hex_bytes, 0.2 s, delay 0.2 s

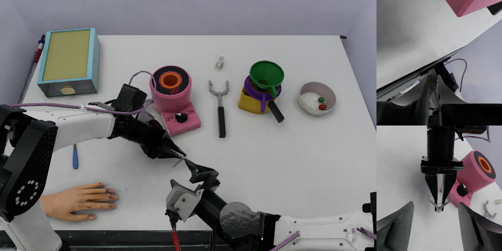R -15 595 222, -73 8 68, 52 -58 63, 55. L -20 674 307, 73 68 -1, 54 -56 63, 8. Camera 727, 0 86 51, 100 -1 0

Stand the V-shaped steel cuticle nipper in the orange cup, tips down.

7C07FF8418067F47FD654800800800800800800FFF
